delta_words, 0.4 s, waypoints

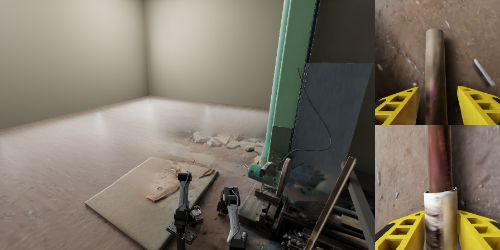R 290 1236 1373, -9 90 43, 89 26 -37, 35. L 54 1241 1267, 47 80 38, 50 11 -86, 47. Camera 1262, 0 31 95, 100 0 0

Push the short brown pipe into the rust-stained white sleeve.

R up 1 away 1 tipaway 0 close 14 L right 1 down 5 away 7 tipaway 1 open 1
